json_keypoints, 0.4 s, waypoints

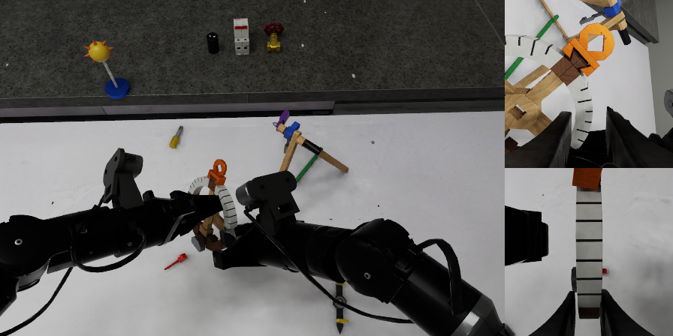R 250 1 213, 36 64 -67, 42 -76 -50, 14. L 276 33 263, 41 -76 -50, -7 -57 82, 25. Camera 91 -23 710, 48 -2 -88, -5 -100 0
{"right": {"points": [206.0, -76.4, 294.1, 242.5, 13.8, 221.8, 256.6, -11.8, 204.8]}, "left": {"points": [226.4, 124.5, 322.7, 274.0, 20.1, 280.9, 277.3, 45.8, 244.5]}}

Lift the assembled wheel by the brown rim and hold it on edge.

{"right": {"points": [206.0, -76.4, 294.1, 245.4, 8.6, 218.3, 253.7, -6.6, 208.3]}, "left": {"points": [223.9, 127.6, 322.5, 270.6, 23.4, 279.5, 273.4, 48.9, 243.5]}}
